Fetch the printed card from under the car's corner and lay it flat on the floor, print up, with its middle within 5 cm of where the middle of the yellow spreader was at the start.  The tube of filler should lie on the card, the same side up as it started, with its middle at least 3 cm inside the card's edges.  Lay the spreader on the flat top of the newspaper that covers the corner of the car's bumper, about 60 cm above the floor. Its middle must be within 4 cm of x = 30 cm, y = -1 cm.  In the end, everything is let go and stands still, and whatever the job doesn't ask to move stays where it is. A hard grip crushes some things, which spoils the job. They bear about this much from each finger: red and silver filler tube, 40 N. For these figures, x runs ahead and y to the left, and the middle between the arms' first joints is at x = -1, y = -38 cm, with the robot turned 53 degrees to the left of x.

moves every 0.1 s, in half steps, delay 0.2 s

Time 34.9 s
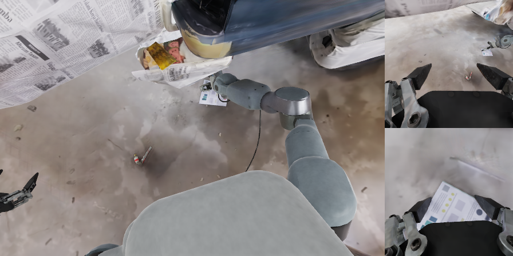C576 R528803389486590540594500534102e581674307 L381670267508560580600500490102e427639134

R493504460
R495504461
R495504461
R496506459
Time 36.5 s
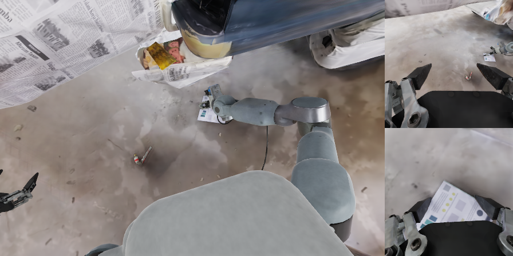C576 R526803365485590541594500534102e595675300 L381670267508560580600500490102e427639134

R499504459
R499504459
R499504459
R499504462500500500500
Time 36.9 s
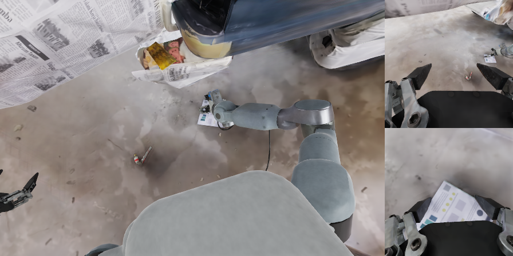C576 R526802358485590542594500534102e598675298 L381670267508560580600500490102e427639134

R499504462
R498504460502500501500
R499504462
R500504460
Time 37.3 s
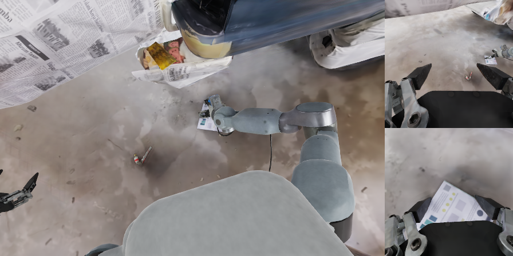C576 R525802354485589543594500534102e599676297 L381670267508560580600500490102e427639134

R500504460
R500504460
R499504462
R499504462500498500500
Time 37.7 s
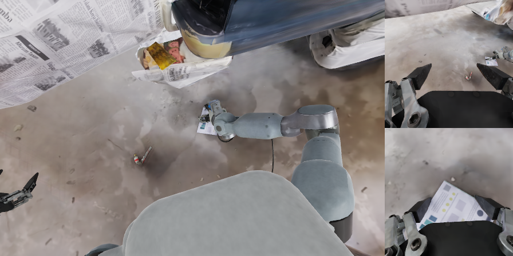C576 R525803347484589544594500534102e601676295 L381670267508560580600500490102e427639134

R501504463
R502504461
R501504463500500500500
R501504463
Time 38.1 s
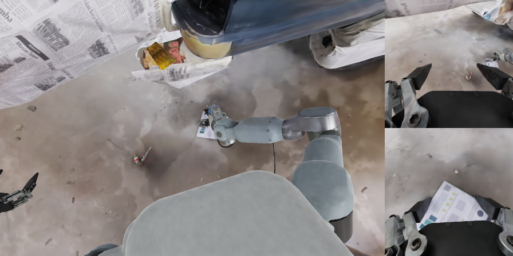C576 R524802343484588544594500534102e602677294 L381670267508560580600500490102e427639134

R501504466
R503504467
R501494476
R502486484
